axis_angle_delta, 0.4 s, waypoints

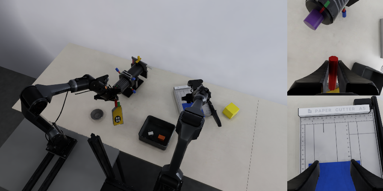R 506 -286 90, 41 22 -89, 46 -89 -1, 51. L 303 114 161, 36 -30 -88, 32 -85 42, 14. Camera -275 -278 1154, 54 21 -82, 36 -93 0

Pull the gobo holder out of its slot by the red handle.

right rotation: 0.11 -0.99 0.03 0.1; gripper: 5.0
left position: -3.8 -3.7 -12.4; rotation: 0.43 0.90 0.12 30.8; gripper: 0.0
